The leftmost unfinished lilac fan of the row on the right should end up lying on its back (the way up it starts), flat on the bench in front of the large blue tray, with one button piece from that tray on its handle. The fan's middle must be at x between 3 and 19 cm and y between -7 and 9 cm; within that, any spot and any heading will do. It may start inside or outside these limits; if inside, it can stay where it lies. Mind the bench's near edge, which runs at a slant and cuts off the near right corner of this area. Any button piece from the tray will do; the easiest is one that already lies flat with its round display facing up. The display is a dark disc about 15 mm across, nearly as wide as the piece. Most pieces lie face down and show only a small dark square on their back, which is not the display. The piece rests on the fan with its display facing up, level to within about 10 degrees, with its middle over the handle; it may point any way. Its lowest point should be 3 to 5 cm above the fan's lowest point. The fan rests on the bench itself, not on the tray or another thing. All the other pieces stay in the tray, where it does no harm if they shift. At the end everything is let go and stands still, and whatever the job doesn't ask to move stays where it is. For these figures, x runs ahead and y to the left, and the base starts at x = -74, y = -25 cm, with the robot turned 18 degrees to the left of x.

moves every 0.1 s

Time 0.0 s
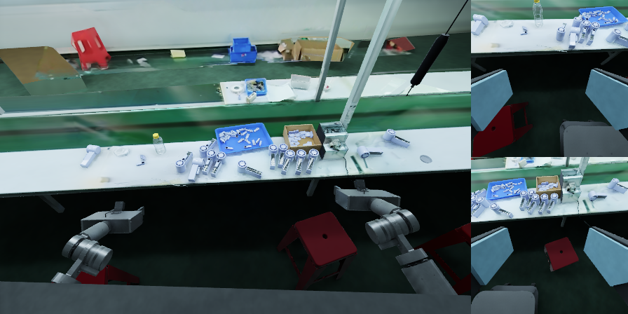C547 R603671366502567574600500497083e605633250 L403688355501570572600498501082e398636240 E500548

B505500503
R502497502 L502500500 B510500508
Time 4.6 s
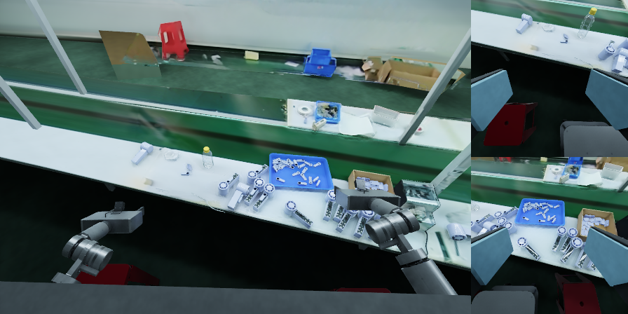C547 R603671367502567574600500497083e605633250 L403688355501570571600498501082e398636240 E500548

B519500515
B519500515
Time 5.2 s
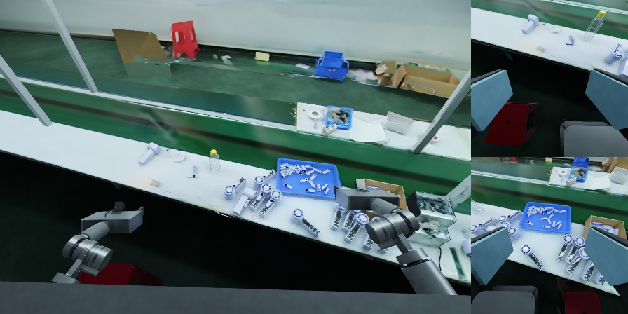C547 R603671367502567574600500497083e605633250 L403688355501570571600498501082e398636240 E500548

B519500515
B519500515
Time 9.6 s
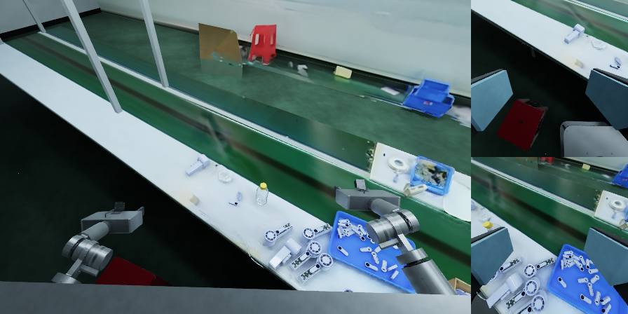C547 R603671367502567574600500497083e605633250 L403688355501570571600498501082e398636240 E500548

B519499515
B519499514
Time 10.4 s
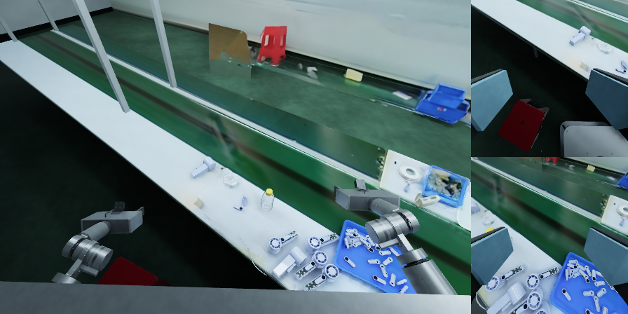C547 R603671367502567574600500497083e605633250 L403688355501570571600498501082e398636240 E500548

hold
R501502500500501501500e500500500
R504507500498503502500e500500502
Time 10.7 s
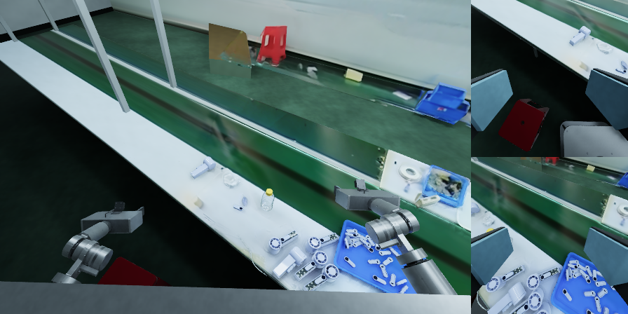C547 R603671367502567574600501496083e605633250 L403688355501570571600498501082e398636240 E500548

R507514499496506505500e500499505
R509519499495509507500e500499507
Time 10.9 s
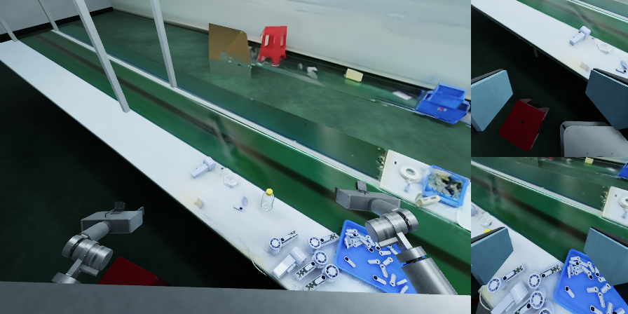C547 R605675366503570572599506490083e605633252 L403688355501570571600498501082e398636240 E500548

R512525499493512509500e500498509
R515529498492515511500e501497512
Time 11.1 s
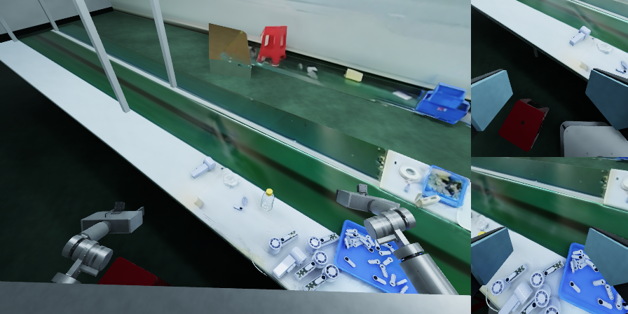C547 R608681366505574567597513479083e605632254 L403688355501570571600498501082e398636240 E500548

R517533495491518511500e501497512
R518536493490520512500e500496514
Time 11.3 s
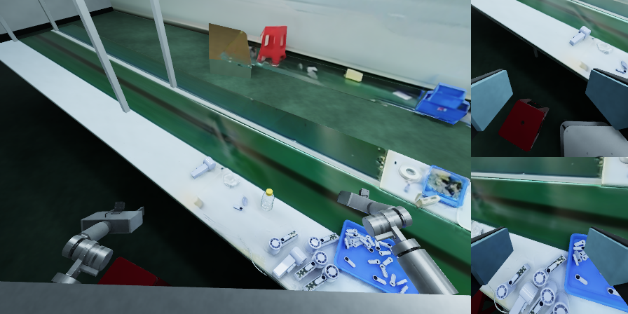C547 R612689364507579561591520464083e606632257 L403688355501570571600498501082e398636240 E500548

R518537490490522513500e500496515
R518537487490524514500e501495515
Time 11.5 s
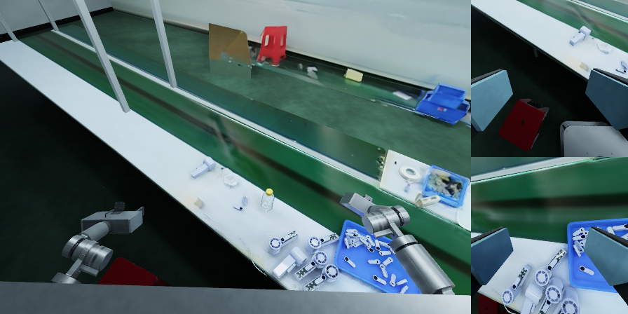C547 R615695362509583555583524450083e606631259 L403688355501570571600498501082e398636240 E500548

R517538484489525514500e501494516
R516536481489527513500e500494517
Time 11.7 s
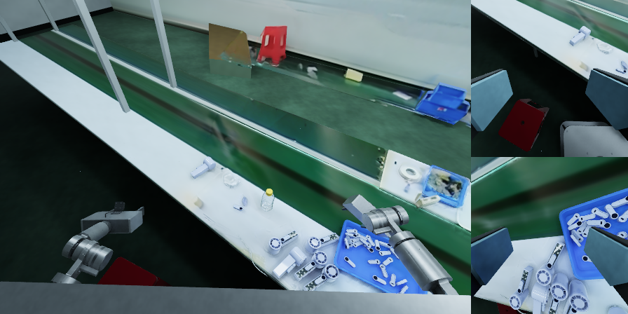C547 R619706357509589544564528429083e606629263 L403688355501570571600498501082e398636240 E500548

R513534479489528512500e500493516
R510533476489528511500e500493517
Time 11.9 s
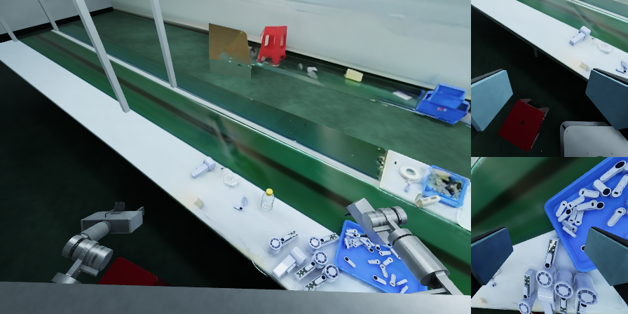C547 R622713352509594534544527414083e606628267 L403688355501570571600498501082e398636240 E500548

R509529475489528510500e500493516
R506526473489527510500e501492515
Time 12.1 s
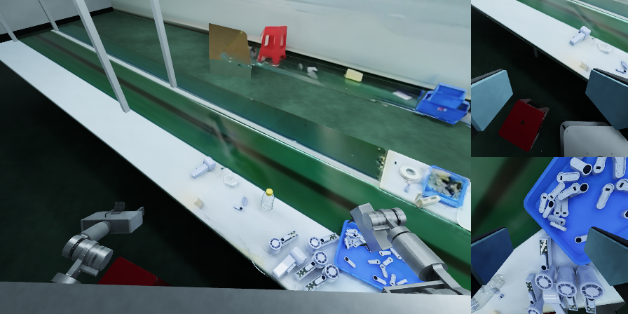C547 R623720346508597524522522405083e606626270 L403688355501570571600498501082e398636240 E500548

R503523474490526509500e501493514
R501520475491525507500e500493513
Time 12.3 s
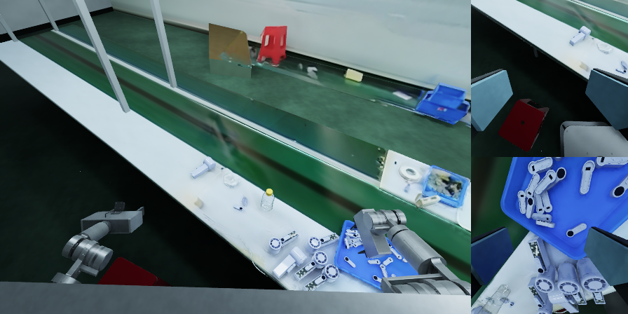C547 R624724341506598517505517402083e607625273 L403688355501570571600498501082e398636240 E500548

R498516476491523505500e500494511
R497513477492520505500e500494510
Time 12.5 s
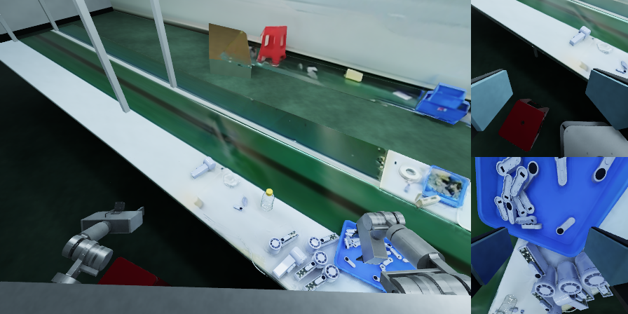C547 R623728335503600508482508402083e607623276 L403688355501570571600498501082e398636240 E500548

R497510481493516504500e500495508
R497507484494513503500e500495507
